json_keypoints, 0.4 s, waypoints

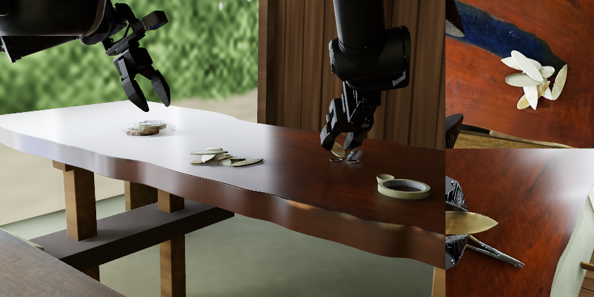R 600 -197 38, 54 54 -65, 71 -70 1, 29. L 391 176 103, 17 -49 -86, -94 -34 1, 92. Camera -432 -838 300, 70 68 -22, 70 -72 0
{"right": {"points": [535.5, -261.9, 115.7, 582.8, -179.8, 38.1, 617.6, -214.3, 38.3]}, "left": {"points": [370.3, 234.6, 205.5, 337.9, 157.0, 103.1, 443.6, 195.3, 102.3]}}

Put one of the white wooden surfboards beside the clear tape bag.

{"right": {"points": [501.8, -330.6, 114.1, 528.5, -247.9, 29.2, 561.6, -266.9, 29.6]}, "left": {"points": [369.8, 234.3, 205.6, 337.4, 156.8, 103.1, 443.1, 195.0, 102.4]}}
